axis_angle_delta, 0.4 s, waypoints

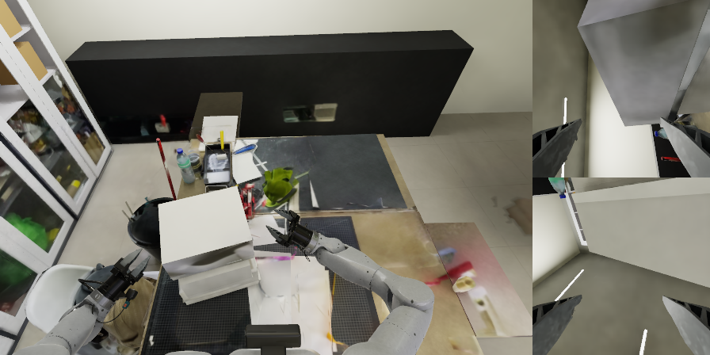R 507 -3 312, 35 86 38, -94 33 12, 82. L 373 439 317, 83 -54 12, 18 6 -98, 82. Camera -79 -4 1174, 68 2 -74, 0 -100 -3

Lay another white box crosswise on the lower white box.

right position: -0.5 -0.9 0.4; rotation: 0.48 -0.27 0.83 0.2; gripper: 8.3
left position: -0.6 0.4 0.5; rotation: 0.47 -0.86 0.20 0.3; gripper: 8.2
